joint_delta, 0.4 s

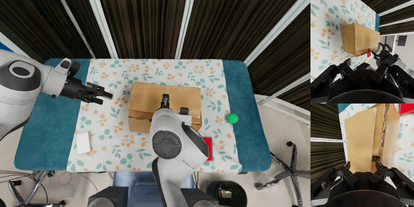R joints -23 -20 50 -155 -21 171 98, 463 -38 228, 57 -3 -82, -82 5 -57, 85. L joints 7 -4 8 -128 -45 100 -9, 469 200 303, -5 -74 -67, -4 -67 75, 85. Camera 240 -1 850, 37 0 -93, 2 -100 1

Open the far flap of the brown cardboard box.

R324534650527417538567500
